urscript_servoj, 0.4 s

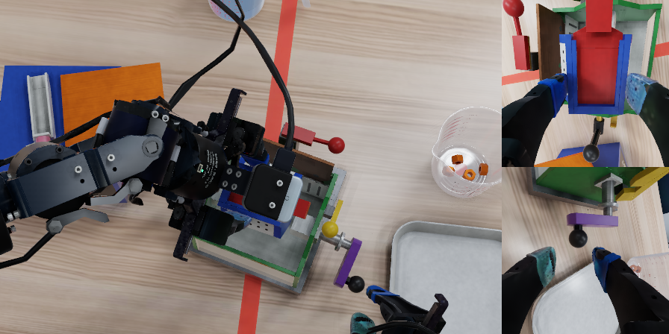R joints -18 46 -41 87 -25 -15 1, 213 -124 60, 73 43 -54, 67 -27 70, 30. L joints -54 -32 79 86 -28 -41 35, 297 11 138, 13 -46 -88, -95 21 -25, 49. Camera 57 -20 913, 33 4 -94, 13 -99 0
servoj([-0.3071, 0.8001, -0.7212, 1.5233, -0.4394, -0.2697, 0.0246]) # right
rq_move(169) # right
servoj([-0.9483, -0.5579, 1.3781, 1.5035, -0.4854, -0.7208, 0.6070]) # left
rq_move(117) # left

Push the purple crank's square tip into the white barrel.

rq_move(171) # right
servoj([-0.9266, -0.4824, 1.4187, 1.4413, -0.4352, -0.6848, 0.6546]) # left
rq_move(170) # left
